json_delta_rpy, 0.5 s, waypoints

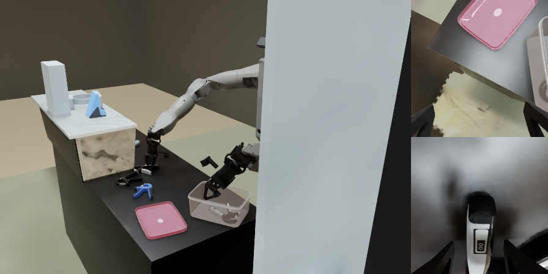R 582 -522 22, 13 -9 -99, 57 82 0, 51. L 686 311 262, 29 -49 -82, -87 -50 0, 89. Base. Head 0 55. Camera 1365 1344 937, -50 -79 -34, -85 53 0

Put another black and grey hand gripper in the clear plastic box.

{"right": {"position": {"x": 1.3, "y": -0.6, "z": 0.0}, "rotation": {"roll": -0.3, "pitch": -0.3, "yaw": -0.2}, "grip": 0.00}, "left": {"position": {"x": 0.0, "y": 0.1, "z": 0.2}}, "head": {"pan": 0.0, "tilt": 0.1}}
